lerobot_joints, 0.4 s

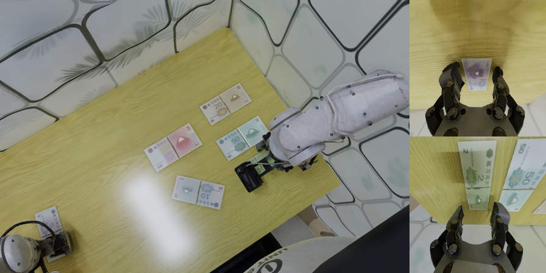R joints 6 -42 -43 -119 -32 -7 56, 258 -205 34, 0 0 -100, 100 0 0, 63. L joints -14 -42 63 -83 151 -5 31, 363 409 11, 0 0 -100, 16 99 0, 67. Camera 224 33 912, 20 -12 -97, -53 -85 0
{"right_j1.pos": 6.5, "right_j2.pos": -41.6, "right_j3.pos": -42.6, "right_j4.pos": -118.9, "right_j5.pos": -32.3, "right_j6.pos": -6.8, "right_j7.pos": 55.8, "right_grip.pos": 53, "left_j1.pos": -13.8, "left_j2.pos": -41.6, "left_j3.pos": 62.6, "left_j4.pos": -83.4, "left_j5.pos": 150.6, "left_j6.pos": -5.4, "left_j7.pos": 30.5, "left_grip.pos": 56}

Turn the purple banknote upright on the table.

{"right_j1.pos": 7.4, "right_j2.pos": -41.1, "right_j3.pos": -42.3, "right_j4.pos": -119.8, "right_j5.pos": -31.5, "right_j6.pos": -7.1, "right_j7.pos": 56.6, "right_grip.pos": 53, "left_j1.pos": -13.6, "left_j2.pos": -41.6, "left_j3.pos": 62.5, "left_j4.pos": -83.1, "left_j5.pos": 150.6, "left_j6.pos": -5.2, "left_j7.pos": 30.5, "left_grip.pos": 56}
